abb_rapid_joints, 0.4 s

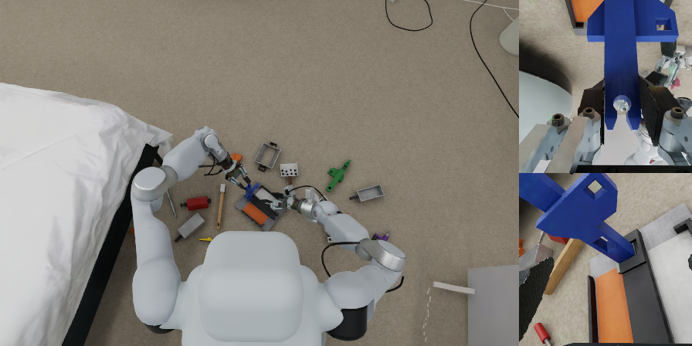R joints -35 54 -36 61 72 -5 -37, 433 -40 95, 33 85 -42, 51 -53 -68, 101. L joints -9 -71 75 -42 144 33 -74, 449 42 185, -44 -55 -71, 78 -63 1, 26. Camera 43 -14 1495, 34 0 -94, 1 -100 0
T_ROB_R: MoveAbsJ [-35.4,53.6,-36.5,61.1,71.7,-4.7,-36.8], vmax, fine, tool0;
T_ROB_R: g_MoveTo 101.0;
T_ROB_L: MoveAbsJ [-9.2,-70.6,74.5,-42.0,143.6,32.6,-73.7], vmax, fine, tool0;
T_ROB_L: g_MoveTo 26.0;

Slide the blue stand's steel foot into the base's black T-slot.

T_ROB_L: MoveAbsJ [-8.9,-72.6,74.2,-38.7,143.0,33.5,-75.1], vmax, fine, tool0;
T_ROB_L: g_MoveTo 12.8;
